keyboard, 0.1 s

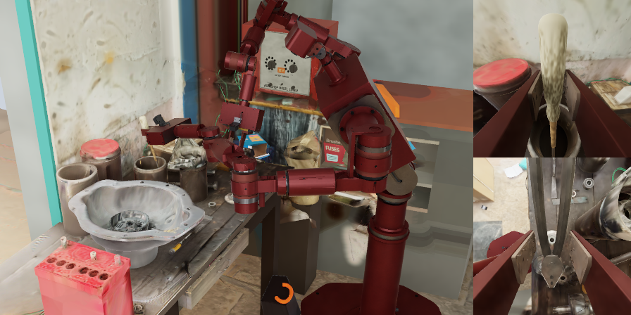R -5 883 1821, -21 90 -37, -87 1 50, 34. L -298 824 1819, -78 25 58, 60 -1 80, 21. Camera 1090, 0 45 89, 100 0 0

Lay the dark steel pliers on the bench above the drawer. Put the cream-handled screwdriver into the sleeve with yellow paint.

R> f3 s4 x34 L> a1 r1 k1 l1 x21
